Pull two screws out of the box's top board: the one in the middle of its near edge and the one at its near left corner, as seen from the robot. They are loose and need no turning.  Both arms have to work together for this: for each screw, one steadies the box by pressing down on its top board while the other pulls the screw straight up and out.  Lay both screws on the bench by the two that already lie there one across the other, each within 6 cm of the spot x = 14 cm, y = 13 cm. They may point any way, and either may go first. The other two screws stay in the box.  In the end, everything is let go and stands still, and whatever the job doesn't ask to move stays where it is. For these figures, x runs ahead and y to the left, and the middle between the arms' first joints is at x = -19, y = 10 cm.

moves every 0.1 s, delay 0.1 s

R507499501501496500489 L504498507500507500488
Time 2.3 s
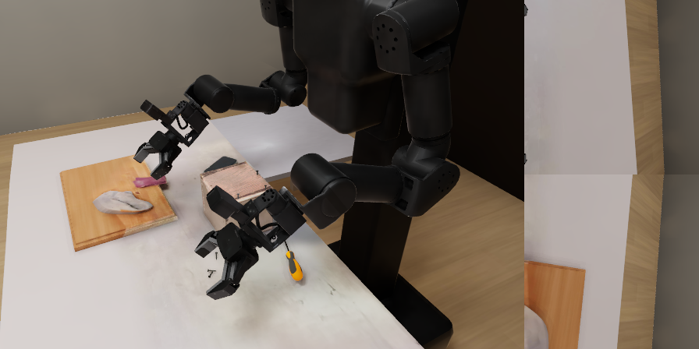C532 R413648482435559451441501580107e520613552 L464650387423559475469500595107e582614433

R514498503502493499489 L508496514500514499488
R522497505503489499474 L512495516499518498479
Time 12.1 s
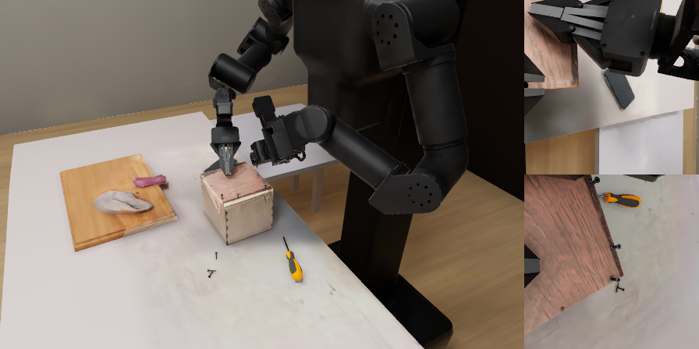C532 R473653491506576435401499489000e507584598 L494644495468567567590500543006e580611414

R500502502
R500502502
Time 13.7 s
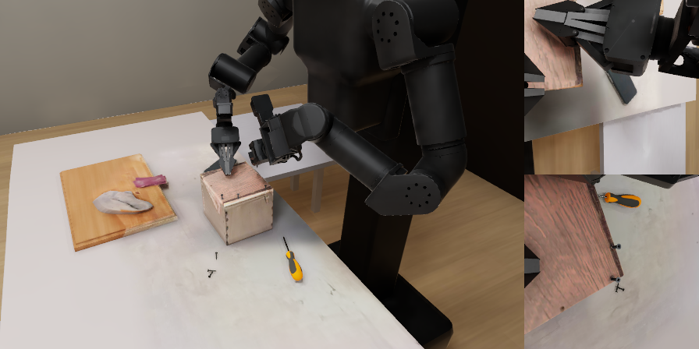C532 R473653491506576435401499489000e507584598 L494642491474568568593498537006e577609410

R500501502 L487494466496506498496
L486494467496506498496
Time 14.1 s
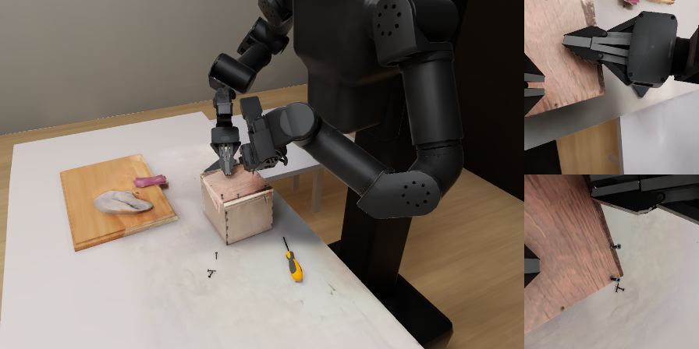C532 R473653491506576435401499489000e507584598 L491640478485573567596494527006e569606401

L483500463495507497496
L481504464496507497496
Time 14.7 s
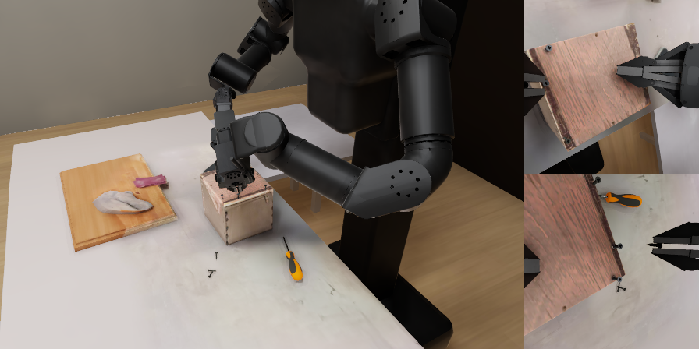C532 R473653491506576436401500490000e507584598 L482643458504579561599487511006e557598391

L483521475496508496496
L486526478495509495496
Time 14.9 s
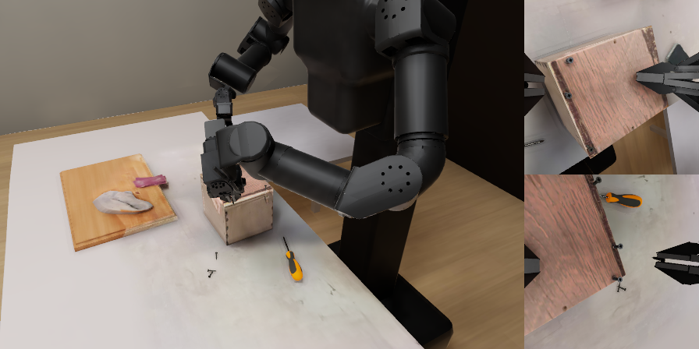C532 R473653491506577436401500490000e507583598 L478647452509580559599485505006e552596391

L487528481495509495496
L491531487496508496496
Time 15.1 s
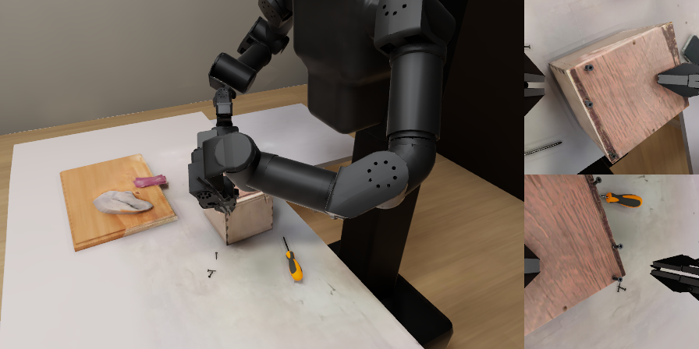C532 R473653491506577436401500490000e507583598 L476652448516582555598481499006e547595392

L496535494496508496496
L500537498496509495496
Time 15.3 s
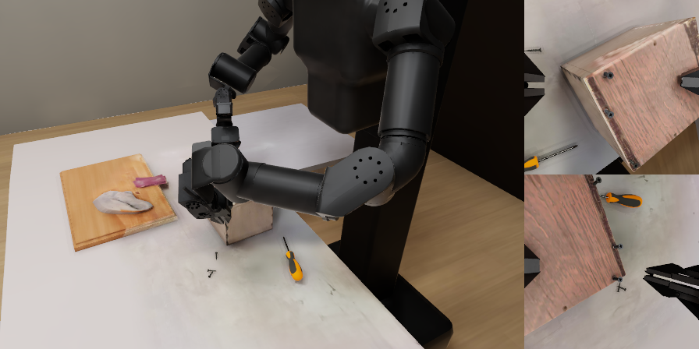C532 R473653491506577436401500490000e507583598 L475659446522583552597479494006e543595394

L501536501496509495496
L502534502496508496496
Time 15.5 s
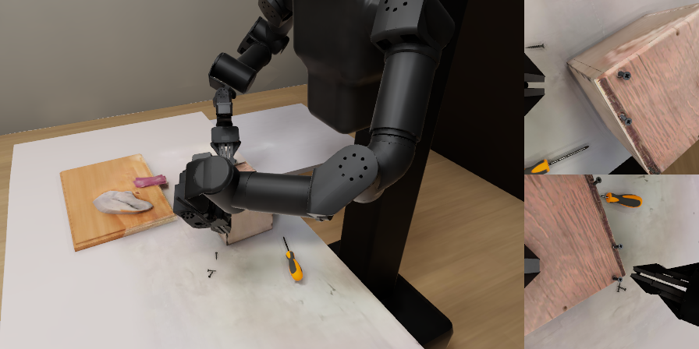C532 R473653491506577436401500490000e507583598 L475667445528583548596475488006e539596397

L503528503497506496496
L502523503498504497496e483497512
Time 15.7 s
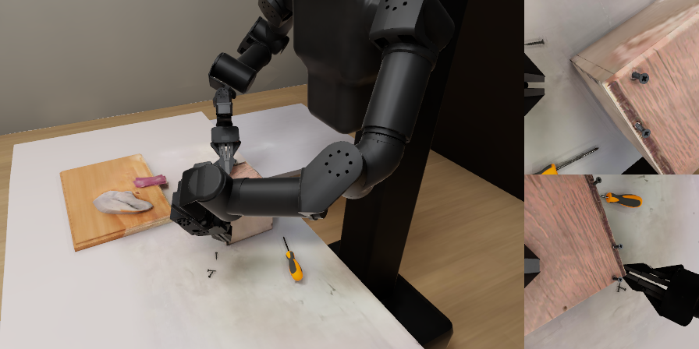C532 R473653491506577436401500490000e507583598 L476673446533584544594472483006e535596401

L500519502498503499496e485497510
L500513500498502499496
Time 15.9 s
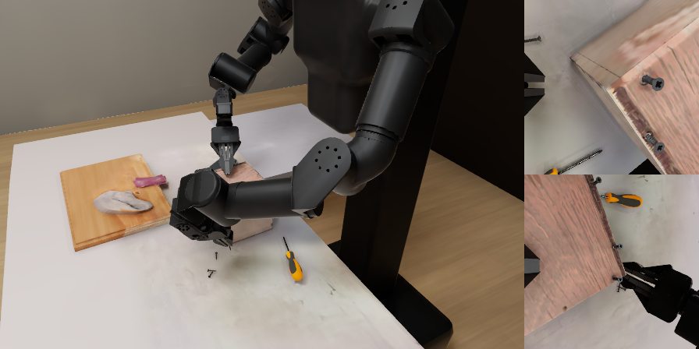C532 R473653491506577436401500490000e507583598 L476678446535584542593470481006e532596403

L500511502
L500510502
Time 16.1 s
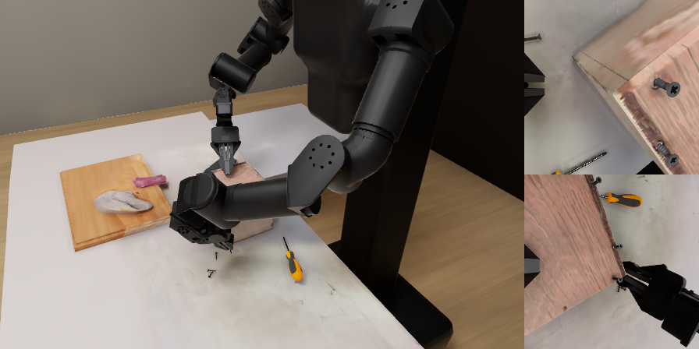C532 R473653491506577436401500490000e507583598 L477680447537584541593469480006e530596405

L500509502
L500506502
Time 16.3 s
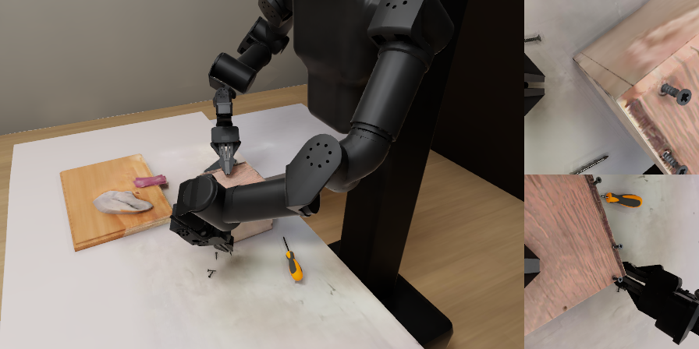C532 R473653491506577436401500490000e507583598 L476682447536584541593469481006e530596406

L500506503
L501507503
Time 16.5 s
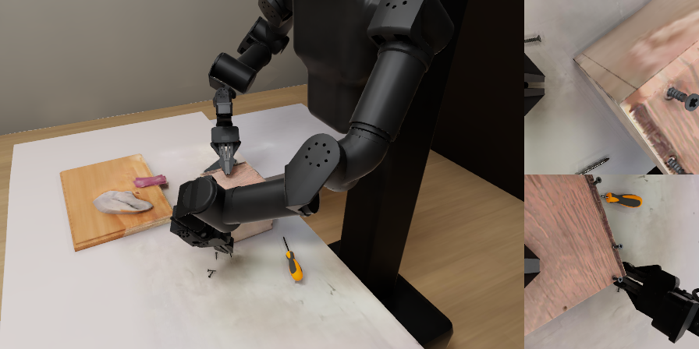C532 R473653491506577436401500490000e507583598 L476683447536584541593469481006e529596406

L502508503
L502508503
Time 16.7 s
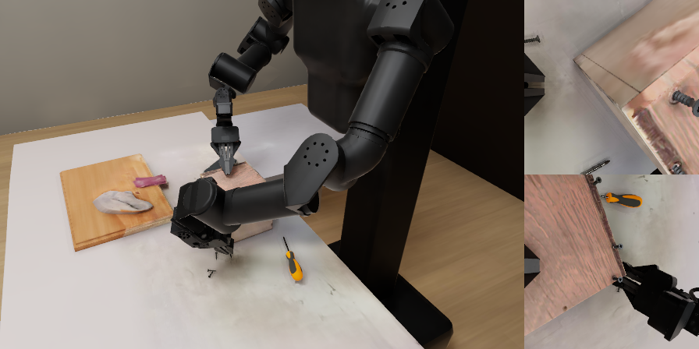C532 R473653491506577436401500490000e507583598 L477684447536584541593469481006e529596407

L501506502
L500503502500500500520
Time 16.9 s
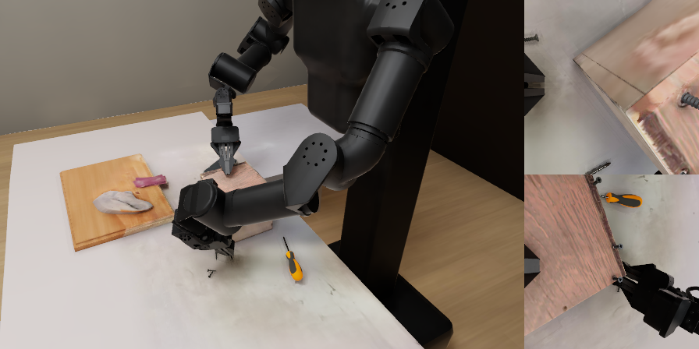C532 R473653491506577436401500490000e507583598 L477686447536584541593469481006e529597408

L500501502500500500520
L500500502501500501515
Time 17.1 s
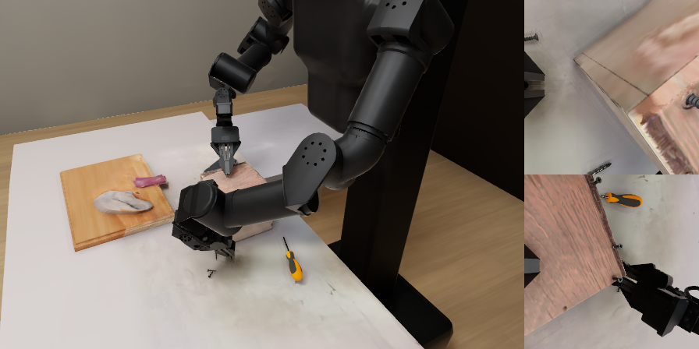C532 R473653491506577436401500490000e507583598 L477686447537584540593469481014e529597408

hold
hold
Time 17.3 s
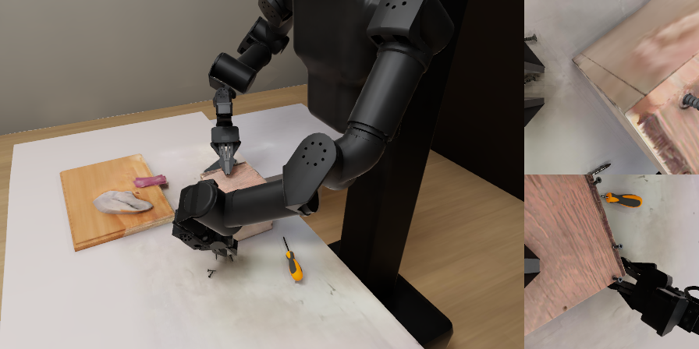C532 R473653491506577436401500490000e507583598 L477686447536584541593469480023e529597408

hold
hold
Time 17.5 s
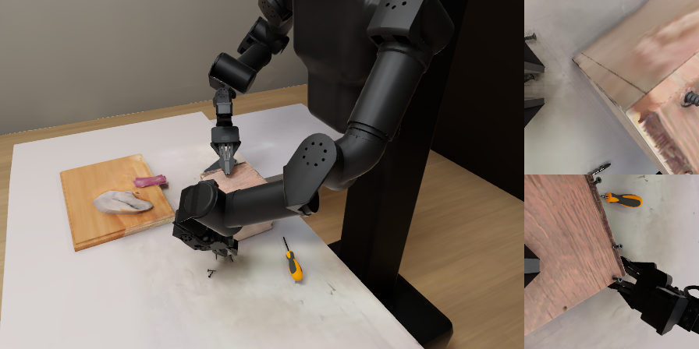C532 R473653491506577436401500490000e507583598 L477686447536584541593469480023e529597408

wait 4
L498490498
L497480497
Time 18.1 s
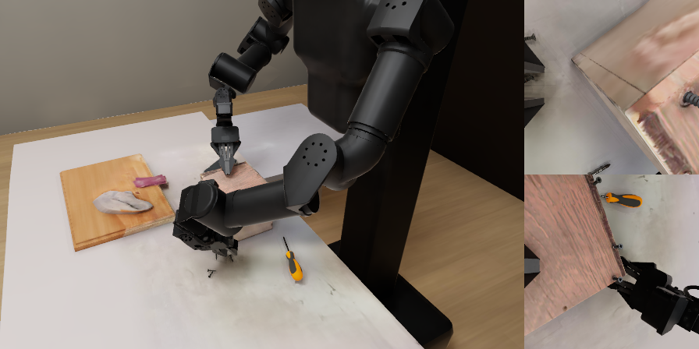C532 R473653491506577436401500490000e507583598 L477686448536584541593470480023e529597408

L495470495501498501500
L493464495502495503500
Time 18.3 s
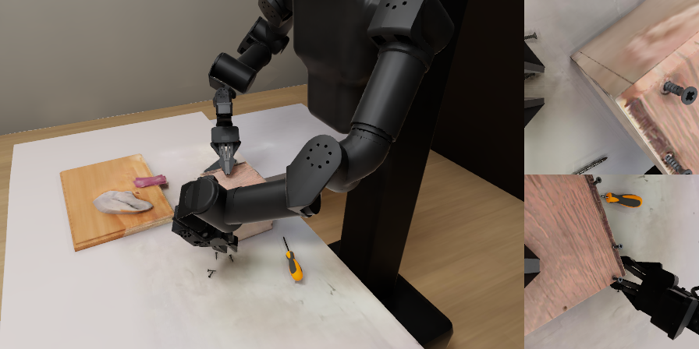C532 R473653491506577436401500490000e507583598 L477681447536584542593469481023e531596405

L492455494504490506500
L492448495506487507500
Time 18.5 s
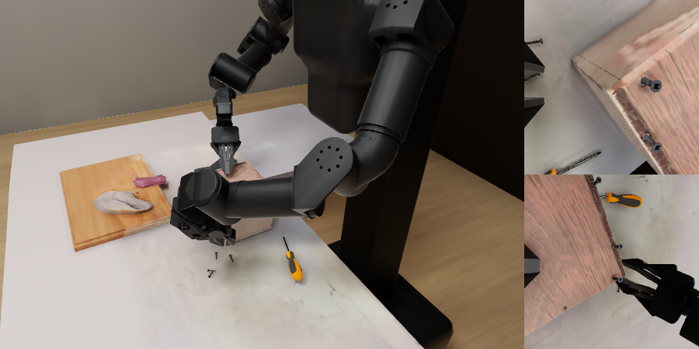C532 R473653491506577436401500490000e507583598 L475673446531584545595472485023e534595400

L498449497507485508500
L503451499507485509500
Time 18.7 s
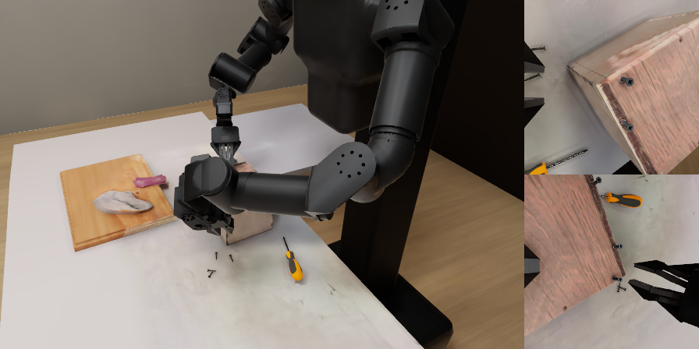C532 R473653491506577436401500490000e507583598 L474663445522583551597478494023e541594394

L517459505506486508500
L527465510506486508500
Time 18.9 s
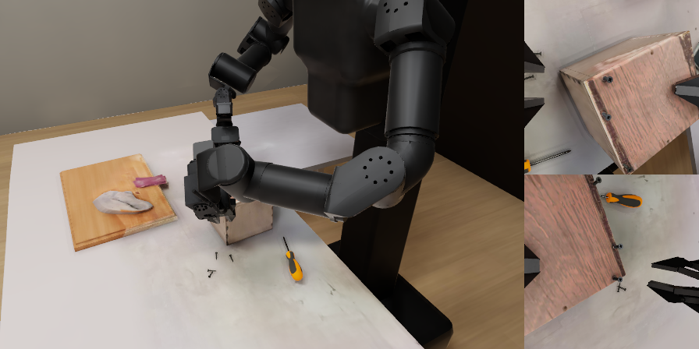C532 R473653491506577436401500490000e507583598 L475654445511581557599484504023e549593389

L534477516506488506500
L534485517506490505500
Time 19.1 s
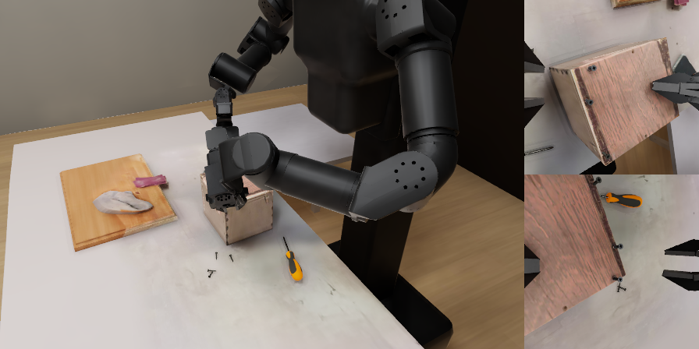C532 R473653491506577436401500490000e507583598 L480647447500579561598489514023e559593386

L531489517505491504500
L529493519505490504500
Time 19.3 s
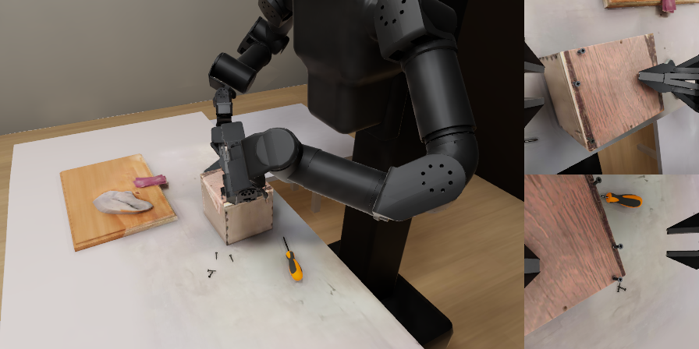C532 R473653491506577436401500490000e507583598 L486644451493577564598492520023e568593385

L528496524505490505500
L529499525505491504500
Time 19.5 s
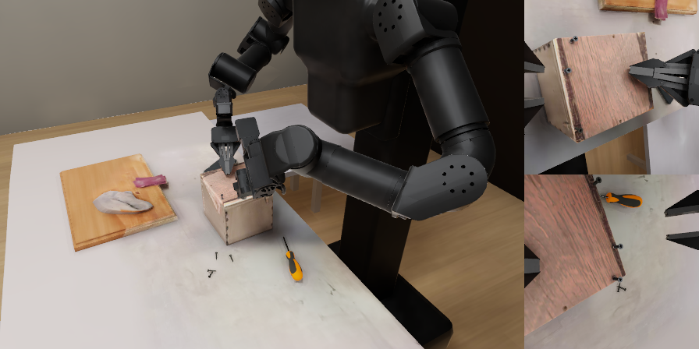C532 R473653491506577436401500490000e507583598 L491643455484574565596496528023e576593385

L525502525504492503500
L519504522504493502500
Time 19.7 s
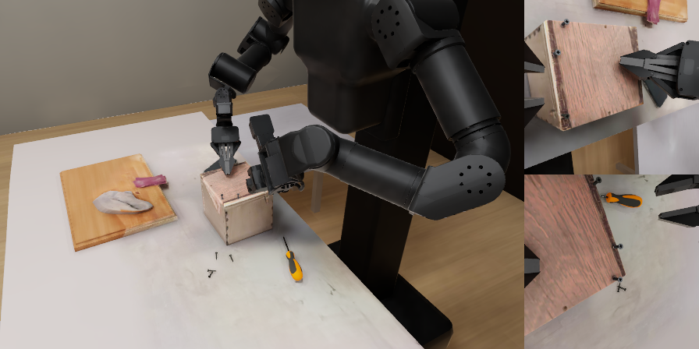C532 R473653491506577436401500490000e507583598 L496643459477571567594498534023e583593386

L515504519504494502500
L511504515503495502500
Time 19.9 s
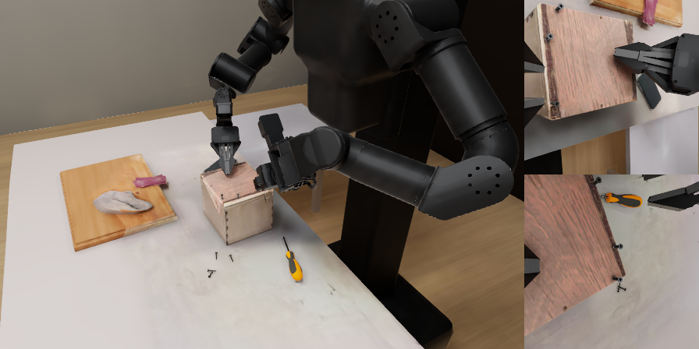C532 R473653491506577436401500490000e507583598 L499643464473569567592499539023e588593388

L509503511502497501500
L504504509
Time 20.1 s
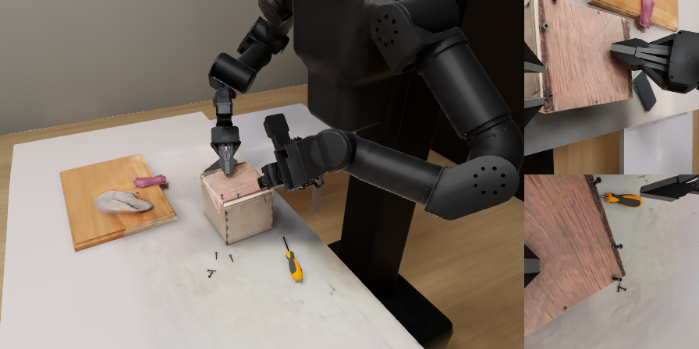C532 R473653491506577436401500490000e507583598 L501644466469567567591499542023e591593389

L501505508
L500505508
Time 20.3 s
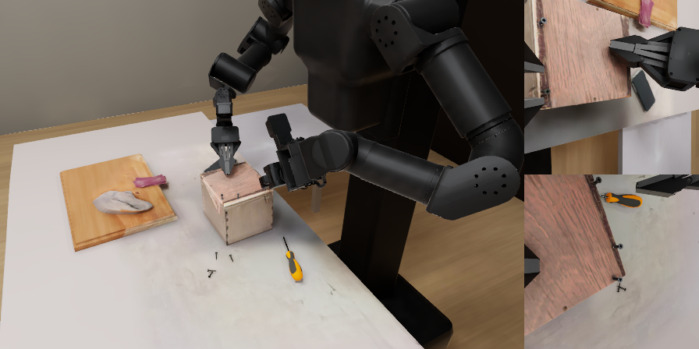C532 R473653491506577436401500490000e507583598 L502645468469567568591500542023e592593390

L499506506
L499505506
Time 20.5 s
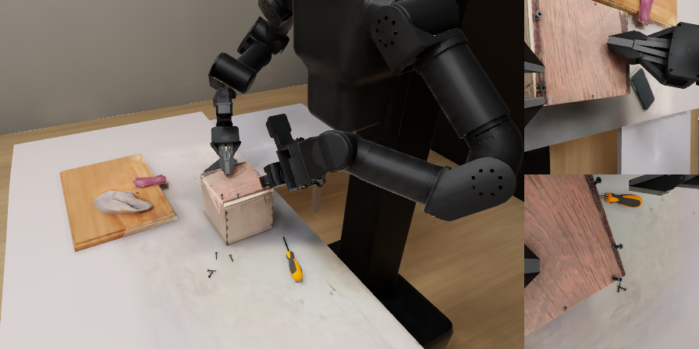C532 R473653491506577436401500490000e507583598 L502646469469567568591499542023e592594391

L498505505
L498504504
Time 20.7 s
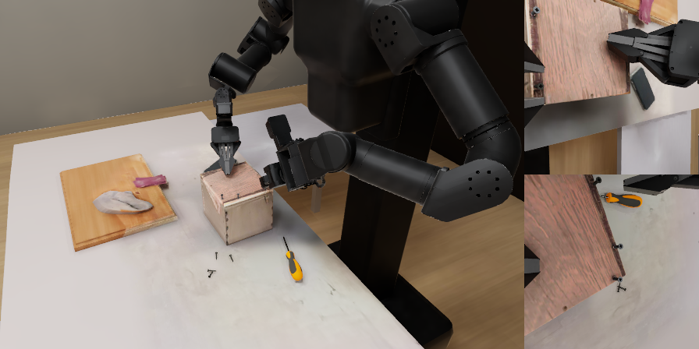C532 R473653491506577436401500490000e507583598 L502646470469567568591499542023e591595392

L499502502
hold
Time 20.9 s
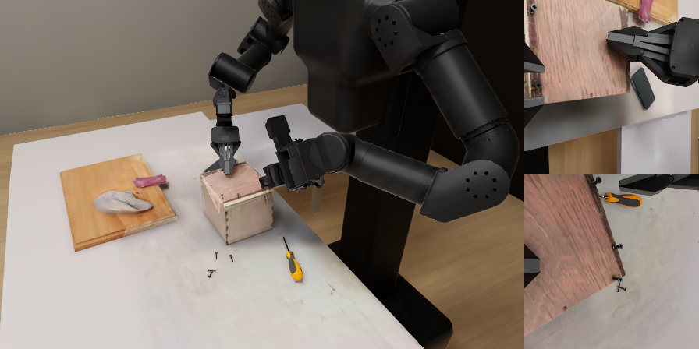C532 R473653491506577436401500490000e507583598 L502647471469567568591499542023e591596392

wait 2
R500502500 L498504503
R500503500 L496507506
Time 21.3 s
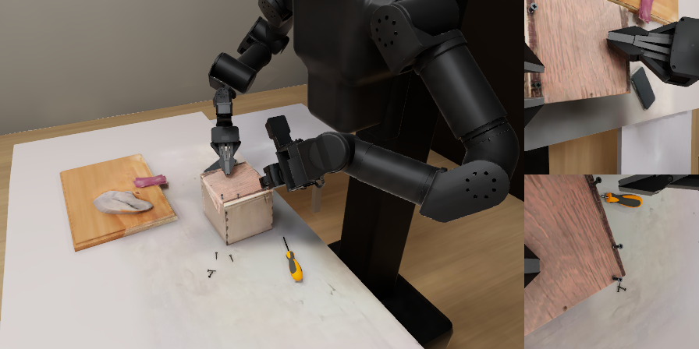C532 R473653491506577436401500490000e507583598 L502647471469567568591499542023e591596393

R500502499 L496509508
R500502500 L496509508499500501500
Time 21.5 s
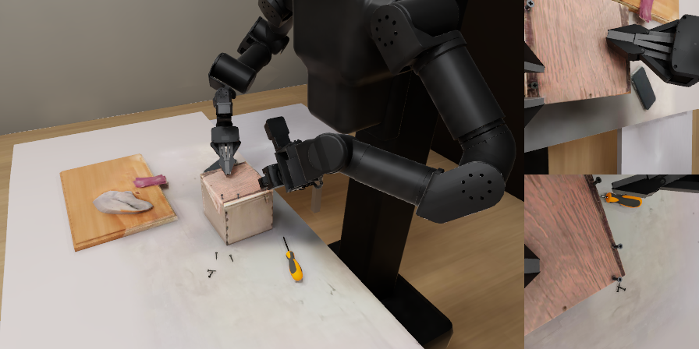C532 R473653491506576436401500489000e507583598 L501649473469567568591499542023e590597394

R501502500 L496508508499500501495
R500502500 L496508509500500500495
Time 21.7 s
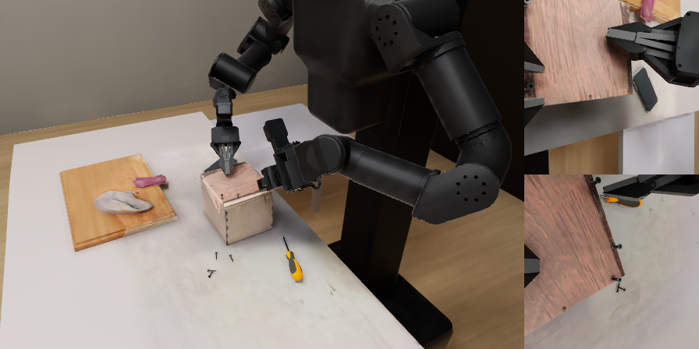C532 R473653491507576436401500489000e507583598 L500651474469567567591500542023e589598395

R500502500 L497505505500500500478
R500502501 L498501501500500500481
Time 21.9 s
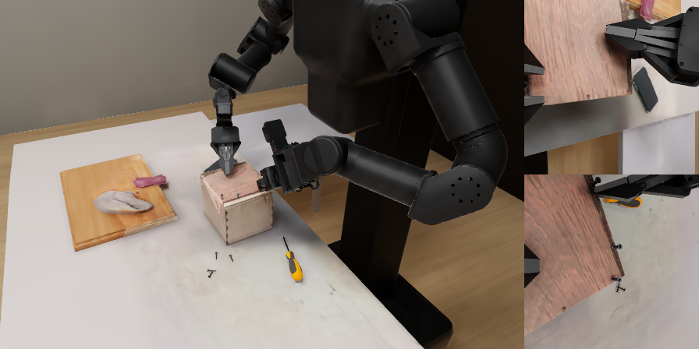C532 R473653491507576436401500489000e507584598 L500652476469567567591500542016e588599396

R500502501 L499500500500500500490
hold
